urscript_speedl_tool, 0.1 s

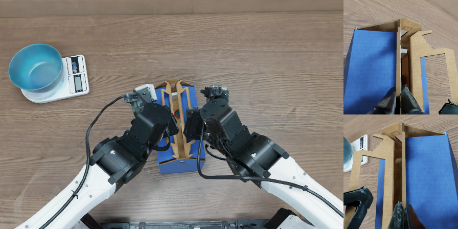R 37 684 264, -47 61 63, 84 53 10, 3. L -23 689 273, 30 62 72, 85 -52 9, 2. Camera 900, -1 93 36, 100 1 0

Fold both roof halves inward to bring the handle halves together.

speedl(in_tool([0.000, 0.000, 0.000, 0.00, 0.00, 0.00]), a=5) # right
rq_move(255) # right
speedl(in_tool([0.002, 0.003, -0.005, 0.00, 0.00, 0.00]), a=5) # left
rq_move(198) # left
